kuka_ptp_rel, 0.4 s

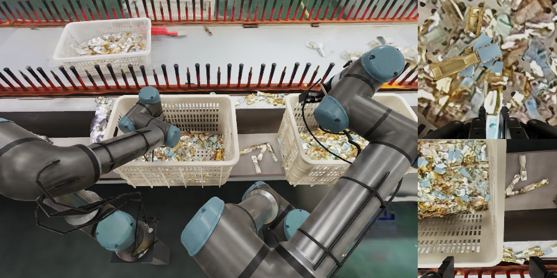R joints 44 -128 111 -95 -71 -40, 366 -371 421, 47 -3 -88, 4 100 -1, 88. L joints 62 -88 125 -127 -87 -62, 444 231 92, 2 5 -100, -56 83 3, 20. Camera -152 -1 977, 56 0 -83, -1 -100 0

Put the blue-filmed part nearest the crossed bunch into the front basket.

L: PTP_REL {A1 0.09, A2 0.06, A3 -0.18, A4 0.24, A5 -0.20, A6 -0.06}
L: GRIP(44.9)
